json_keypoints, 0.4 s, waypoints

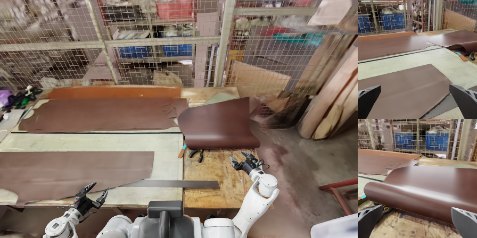R 459 -393 194, 89 38 -26, 39 -92 -2, 80. L 255 398 203, 89 -37 -27, -39 -92 -2, 80. Camera -129 -68 1154, 69 3 -73, 1 -100 -3
{"right": {"points": [352.8, -439.0, 224.8, 440.0, -347.5, 194.9, 478.7, -439.2, 193.0]}, "left": {"points": [148.0, 442.3, 234.7, 235.2, 351.8, 201.8, 274.2, 443.4, 203.9]}}

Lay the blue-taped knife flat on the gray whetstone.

{"right": {"points": [367.5, -450.6, 236.9, 433.4, -344.4, 201.5, 489.6, -426.6, 199.5]}}
